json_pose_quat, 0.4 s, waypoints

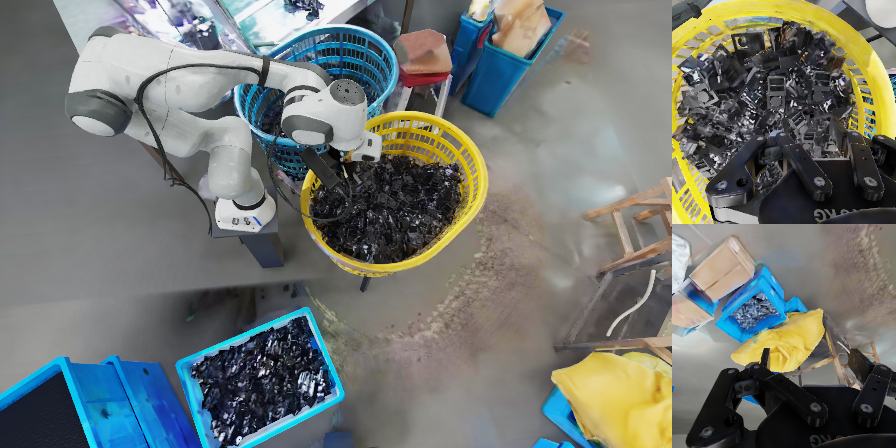R 320 -617 974, 45 -11 -88, 28 96 2, 88. L 274 288 880, 0 0 -100, -26 97 0, 49. Camera 71 -149 1688, 15 37 -92, 93 -38 0
{"right": {"position": [0.320, -0.617, 0.974], "rotation": [0.240, 0.140, 0.960, -0.022], "gripper": 0.088}, "left": {"position": [0.274, 0.288, 0.880], "rotation": [0.001, 0.131, -0.991, 0.000], "gripper": 0.049}}

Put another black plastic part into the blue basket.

{"left": {"position": [0.259, 0.240, 0.834], "rotation": [0.002, 0.142, -0.990, 0.000]}}
